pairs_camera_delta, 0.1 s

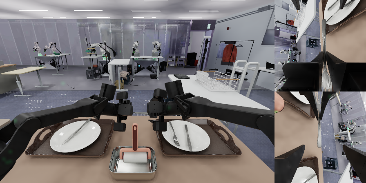R 67 96 614, -53 20 83, 6 -96 27, 86. L -36 110 648, 61 23 76, -5 97 -25, 4. Camera 501, 1 -93 -36

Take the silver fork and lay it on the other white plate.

R: position x=-20 y=+8 z=+5 rotation rx=+2.6 ry=-2.5 rz=-3.2 | L: position x=+0 y=+0 z=+0 grip=-4
